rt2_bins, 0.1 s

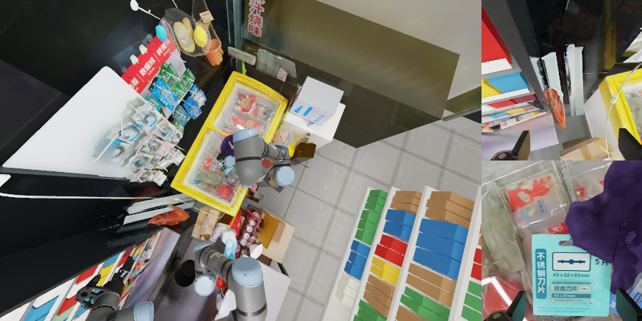R 378 -236 61, 15 3 -99, -13 -99 -5, 88. L 375 442 594, 46 -3 -89, -1 -100 3, 87. Camera 172 -158 1378, 11 -13 -99, -79 -62 0

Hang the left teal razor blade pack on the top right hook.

0 128 128 128 128 128 128 0 128 128 128 128 128 128 1
